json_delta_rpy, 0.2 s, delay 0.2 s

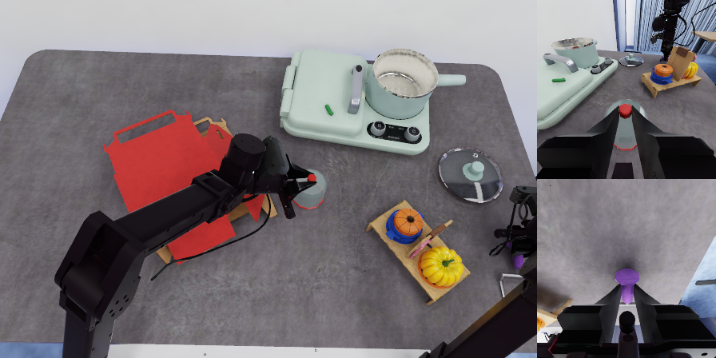R 256 -581 24, -18 1 -98, -9 -100 1, 20. L 396 -117 117, 22 -89 -40, -97 -24 0, 19. Camera 0 2 850, 48 -4 -88, -2 -100 3

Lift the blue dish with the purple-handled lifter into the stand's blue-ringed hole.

{"right": {"grip": 0.00}, "left": {"grip": 0.00}}
